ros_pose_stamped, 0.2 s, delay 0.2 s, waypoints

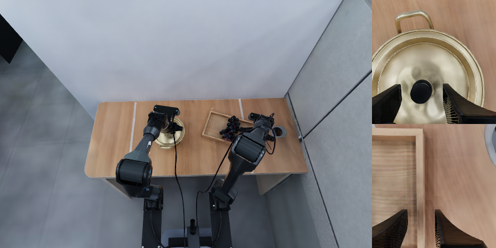R 287 -333 36, 17 -6 -98, -33 -94 0, 32. L 305 97 106, 33 -6 -94, -17 -99 0, 50. Camera -196 -21 1037, 49 3 -87, 1 -100 -2
right_pose: {position: {x: 0.2869, y: -0.3335, z: 0.0358}, orientation: {x: 0.982, y: -0.166, z: 0.091, w: 0.015}}
right_gripper: {position: 0.0324}
left_pose: {position: {x: 0.3054, y: 0.0970, z: 0.1065}, orientation: {x: 0.981, y: -0.084, z: 0.171, w: 0.017}}
left_gripper: {position: 0.0501}

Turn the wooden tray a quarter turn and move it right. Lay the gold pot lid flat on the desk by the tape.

right_pose: {position: {x: 0.2889, y: -0.3327, z: 0.0270}, orientation: {x: 0.982, y: -0.163, z: 0.098, w: 0.017}}
right_gripper: {position: 0.0322}
left_pose: {position: {x: 0.3084, y: 0.0968, z: 0.0973}, orientation: {x: 0.980, y: -0.086, z: 0.181, w: 0.017}}
left_gripper: {position: 0.0496}
